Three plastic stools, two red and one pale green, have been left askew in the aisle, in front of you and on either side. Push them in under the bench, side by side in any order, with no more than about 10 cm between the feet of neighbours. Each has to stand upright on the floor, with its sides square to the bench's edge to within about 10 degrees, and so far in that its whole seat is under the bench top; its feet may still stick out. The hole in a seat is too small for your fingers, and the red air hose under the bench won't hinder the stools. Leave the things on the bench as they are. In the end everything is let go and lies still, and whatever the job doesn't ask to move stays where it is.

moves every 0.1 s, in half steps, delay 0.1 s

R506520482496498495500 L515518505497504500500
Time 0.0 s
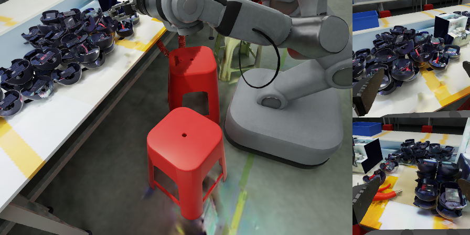C551 R533555590405527516517500598101e680565534 L453561414437529572574496567100e586573370

R510538462493496492500 L529536512493508498500
R514550449491494492500e541460486 L537548516493510495500
R515550447491494492500e544452493 L540548516493510495500e537478481
R515554447491494489500 L539548514492508497500e538474480
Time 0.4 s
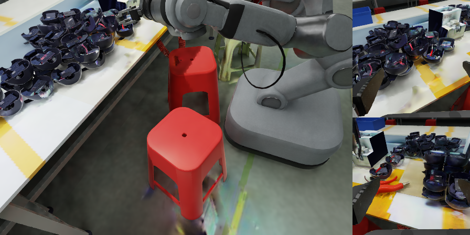C551 R535562584406532513515504599101e684562532 L459567416441533574577498563100e589572369

R514552449491494489500 L540550516492510497500
R514550449491494489500e529462496 L541548517492510497500
R514550449492496491500e531456502 L540550516493510495500
R514550446492494491500 L540548516493510495500
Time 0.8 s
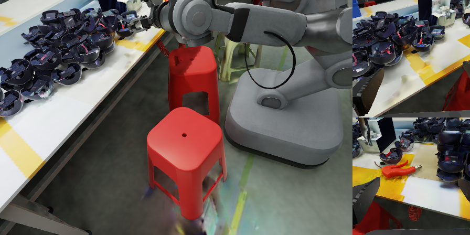C551 R538574573408540507512510599101e691554530 L467577419447539575582500558100e596568366

R516552444489494491500 L540548516493510495500
R514550449489494491500 L540548516492510497500
R514548449489494491500e516470507 L540546516493510498500
R514548449491494492500e516468513 L540546516495510497500
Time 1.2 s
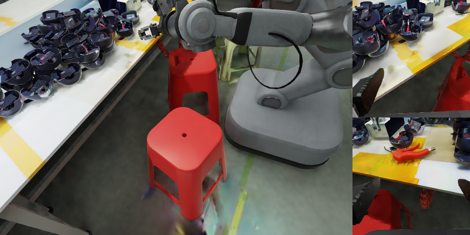C551 R541583564411545501509516598101e694549530 L473585421452543576585501553100e600566366

R515552447492494491500 L540548516493510495500e521482490
R515554450491496489500 L540548516492510497500e519482489
R515552453491496489500 L540550516492510497500
R516552452489494491500e506482516 L540546516493510495500
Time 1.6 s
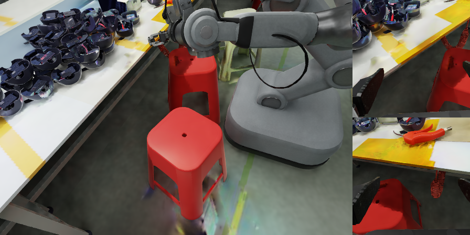C551 R544594552414551494506522597101e696545531 L482596425459549577589502546100e604564364

R516554452489494491500e506482519 L540546516493510495500
R516554452491494489500 L540546516492510497500
R515552450491496489500 L541548517495510497500
R515552450491496489500 L541546517495510497500
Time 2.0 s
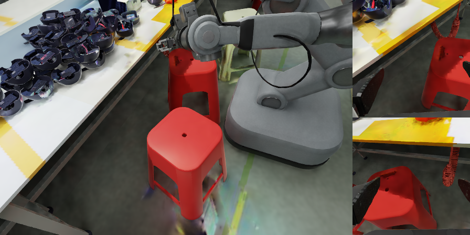C551 R547604543418556487504528596101e697543533 L489604428465553577592503539100e606562364

R515552450489494491500 L541548514493508495500
R515552453491494492500e496500520 L540548516492508497500
R515554453492496491500e495500522 L540546516492510497500
R515554450491496489500 L540546519495510497500
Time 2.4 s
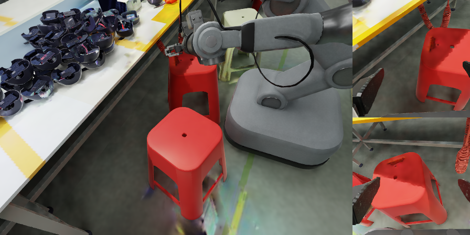C551 R550613534422560481503533594101e696543535 L496613430470558576594503535100e608561364

R514550449489494491500 L538546517495510497500
R515552453492494491500 L537550516493510495500
R515552453492494491500 L536550514493510495500
R514552451491496489500 L534550515492510497500
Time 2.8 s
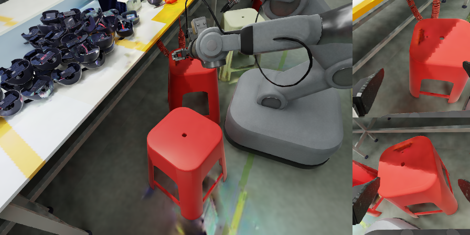C551 R553625523428564474502540592101e694546537 L504623433478563575596503527100e609560363

R515552453491496489500e486516515 L533552517492508497500
R514552451491494492500e484516519 L530552519493510495500
R515552453491494492500 L527554519493510495500
R515552453491496489500 L520554520493510498500
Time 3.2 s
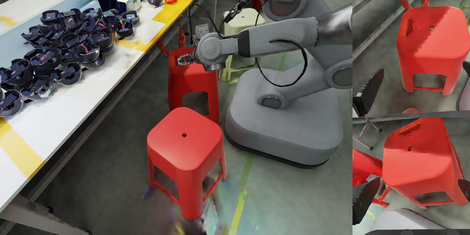C551 R556635513433566467501546589101e692549538 L509634436484567572598502520100e608560363

R514552451491496489500 L520554520493510498500
R514552451492494491500e481524511 L517554520495510497500
R514552451492494491500e481524514 L515554521495510497500
R513548457491494492500 L513552518495508497500
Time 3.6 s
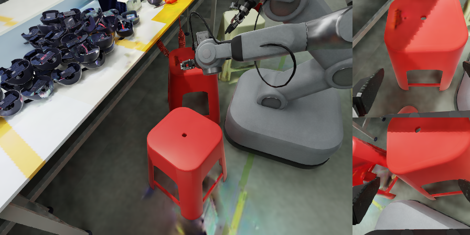C551 R559645503439569460501551586101e689554539 L513645440490571570599501513100e604563364

R510540462492496494500 L512544516495506497500
R509534471495498494500 L509536513495506497500
R504520483 L505520509
R504516486497498497500e489506518 L502516506497504500500
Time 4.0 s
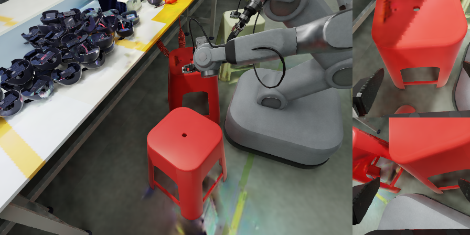C551 R561651498442569456502554584101e686557539 L515651443494573568600500510100e601565365

R504516486e487506522 L504518505
R504516486497498497500 L504518507
R502514487 L504514505499502498500
R501512492 L504514505
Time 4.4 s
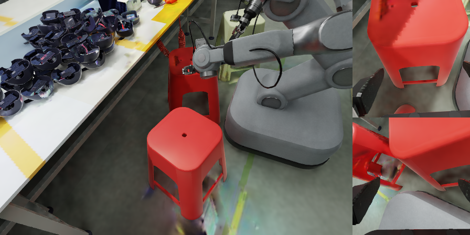C551 R562654495444569455502556583101e685558541 L515654443495574567600500508100e600566365

R501512489499498498500 L502512506499502498500
R502512490497498497500e489506518 L504514505497502500500
R501510492e489504520 L504512505
R502506496 L503508503
